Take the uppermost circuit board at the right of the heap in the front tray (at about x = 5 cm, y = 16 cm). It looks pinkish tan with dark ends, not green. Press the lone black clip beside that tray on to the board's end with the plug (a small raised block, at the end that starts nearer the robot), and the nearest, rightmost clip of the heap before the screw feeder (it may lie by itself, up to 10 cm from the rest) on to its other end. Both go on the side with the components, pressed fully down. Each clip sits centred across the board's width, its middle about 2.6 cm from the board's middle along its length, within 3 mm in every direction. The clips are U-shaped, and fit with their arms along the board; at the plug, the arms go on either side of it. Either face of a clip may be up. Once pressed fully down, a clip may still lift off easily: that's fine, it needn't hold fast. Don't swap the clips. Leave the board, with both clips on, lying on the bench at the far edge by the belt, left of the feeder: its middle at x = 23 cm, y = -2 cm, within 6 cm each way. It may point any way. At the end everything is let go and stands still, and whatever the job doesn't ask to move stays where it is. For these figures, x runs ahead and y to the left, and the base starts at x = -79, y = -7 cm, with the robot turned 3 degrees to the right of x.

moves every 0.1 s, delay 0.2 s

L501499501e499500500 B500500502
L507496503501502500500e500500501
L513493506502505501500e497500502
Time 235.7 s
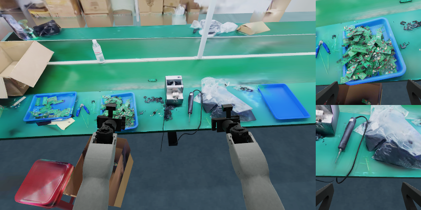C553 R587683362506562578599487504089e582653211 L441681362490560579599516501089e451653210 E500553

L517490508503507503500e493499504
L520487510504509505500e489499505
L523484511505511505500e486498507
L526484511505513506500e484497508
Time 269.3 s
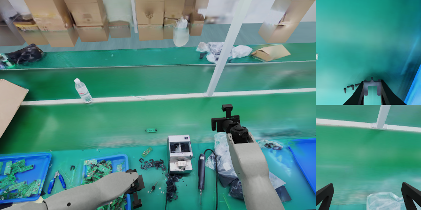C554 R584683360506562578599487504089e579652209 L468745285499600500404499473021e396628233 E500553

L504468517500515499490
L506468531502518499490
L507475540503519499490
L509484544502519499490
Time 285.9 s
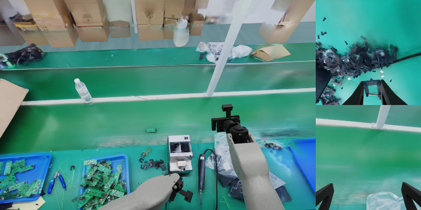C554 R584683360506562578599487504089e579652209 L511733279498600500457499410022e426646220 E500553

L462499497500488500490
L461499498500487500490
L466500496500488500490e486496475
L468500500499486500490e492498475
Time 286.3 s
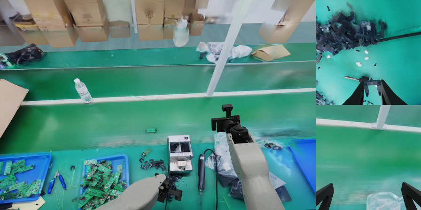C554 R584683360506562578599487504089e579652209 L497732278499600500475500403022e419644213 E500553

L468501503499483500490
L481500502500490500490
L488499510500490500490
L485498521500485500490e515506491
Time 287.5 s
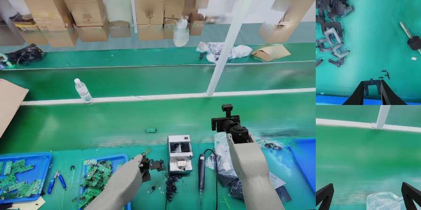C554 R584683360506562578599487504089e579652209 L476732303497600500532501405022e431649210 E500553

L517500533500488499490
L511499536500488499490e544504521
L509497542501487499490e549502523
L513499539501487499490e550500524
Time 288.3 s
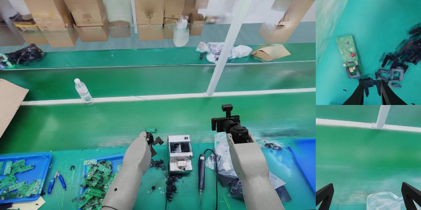C554 R584683360506562578599487504089e579652209 L485734329499600499561500421022e462651227 E500553

L506501520501495500490e531493516
L507505514501497500490
L514506507499498498490
L508504506
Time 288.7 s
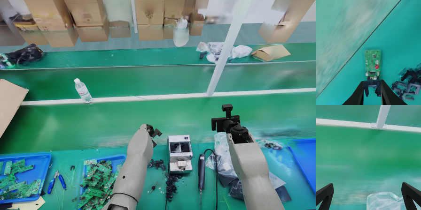C554 R584683360506562578599487504089e579652209 L483735338497600500569502427022e471648235 E500553

L502503507
L501504506e511497505
L501505505e512497505
L505505503
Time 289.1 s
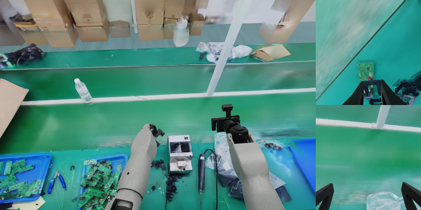C554 R584683360506562578599487504089e579652209 L485738339499600499570500428022e474647238 E500553

L506504502
L503500503
L501498503
L501498503
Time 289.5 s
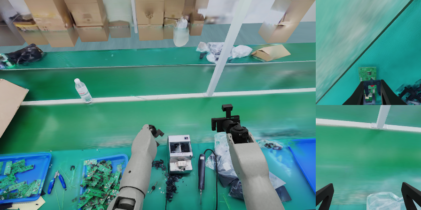C554 R584683360506562578599487504089e579652209 L486740339498600498569500428022e476646239 E500553

L501498503
L501498503
hold
hold
hold
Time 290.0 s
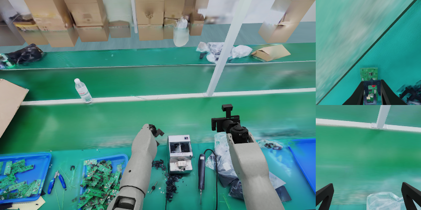C554 R584683360506562578599487504089e579652209 L486740340498600499569500428022e476646240 E500553

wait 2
L499502501500501500490
L499505502500502500490
L498506503500503500490
L498506503500503499490
L498504502
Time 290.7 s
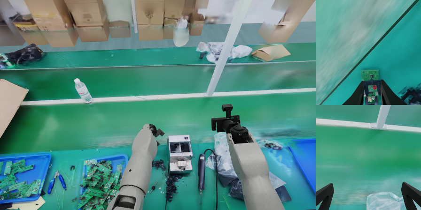C554 R584683360506562578599487504089e579652209 L486741340498600499567501426022e477646241 E500553

L498502501
L498501500
L498501500
hold
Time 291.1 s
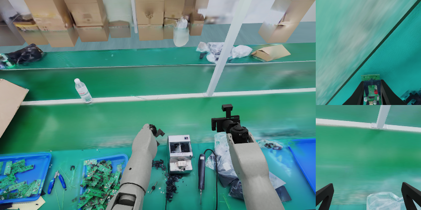C554 R584683360506562578599487504089e579652209 L486742341499600499566500425022e477645242 E500553

L498500500
hold
hold
hold
L498501499
L496501499500501500490
L497501499
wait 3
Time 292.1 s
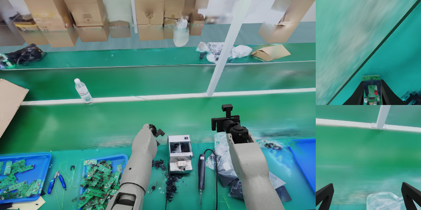C554 R584683360506562578599487504089e579652209 L487742341500600500566500425022e476645242 E500553

L497501499
L495501499
L496501499
L498501499
L500501499
hold
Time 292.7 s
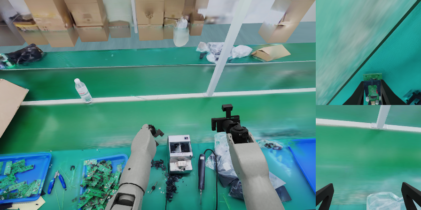C554 R584683360506562578599487504089e579652209 L485742341499600500566500425022e476645242 E500553

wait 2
L502501500500499500490
L501502500
L501503500
L500504500
L500505499
L500506498
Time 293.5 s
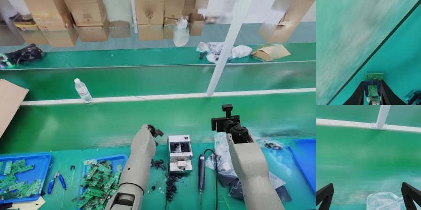C554 R584683360506562578599487504089e579652209 L484743342499600500566501425022e476645242 E500553

L501508496
L501509495
L504509493
L504507493
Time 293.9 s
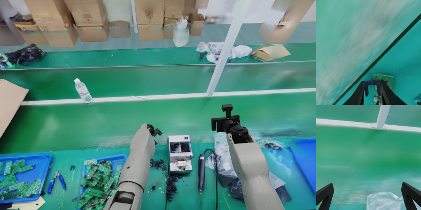C554 R584683360506562578599487504089e579652209 L482744343497600502566503425022e476645243 E500553

L504505494
L504505494
L504505494
L504504495
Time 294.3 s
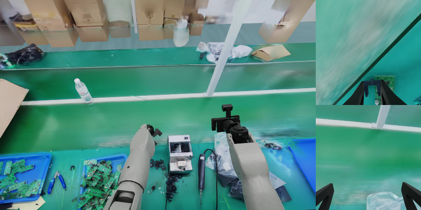C554 R584683360506562578599487504089e579652209 L483744343498600501567502425021e476645244 E500553

L504504495
L503504495
L504504494
L504504495
L503504495
L503504495
L503504495
L503504495
L503500495
L504496495
L502493495
L499491498
L498485498
L498481498
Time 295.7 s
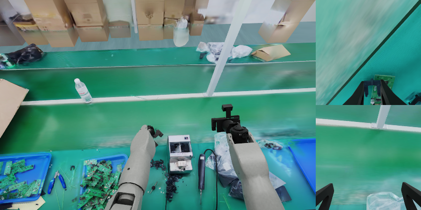C554 R584683360506562578599487504089e579652209 L486743340501600499567499425021e476646241 E500553

L497485499
L494493498
L494499501
L496504502
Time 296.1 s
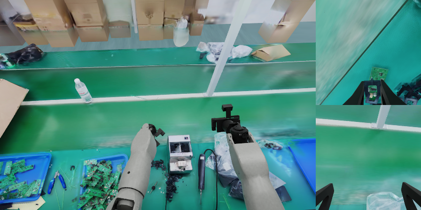C554 R584683360506562578599487504089e579652209 L487737339501600500566499425021e475647238 E500553

L498505505
L499504506
L498500507
L499498506
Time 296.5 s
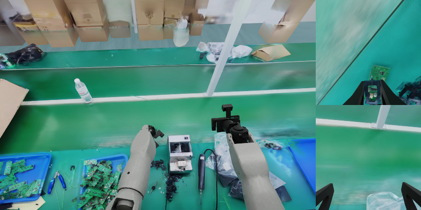C554 R584683360506562578599487504089e579652209 L485741339499600499566500425021e475647239 E500553

L499498504
L499498504
L499498504
L499497503
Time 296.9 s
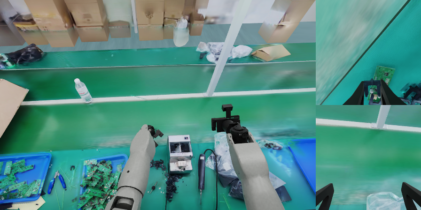C554 R584683360506562578599487504089e579652209 L484741339499600499566500425021e475646240 E500553

L499497503
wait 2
L508499492496496496490
L515499484493493493490
L514500485493494493490
L514501487494496494490
